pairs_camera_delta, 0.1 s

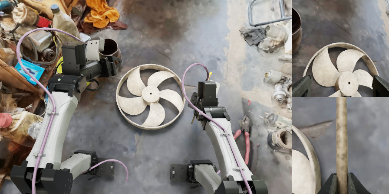R 239 13 826, 20 -18 96, 91 39 -11, 11. L -128 -132 714, 48 -39 79, 87 6 -50, 64. Camera 898, 1 -38 -92

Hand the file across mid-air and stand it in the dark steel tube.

R: position x=-30 y=-30 z=-25 rotation rx=+7.2 ry=-3.0 rz=-7.7 grip=-11 | L: position x=+21 y=-6 z=+3 rotation rx=-5.0 ry=+4.9 rz=+2.3 grip=-5
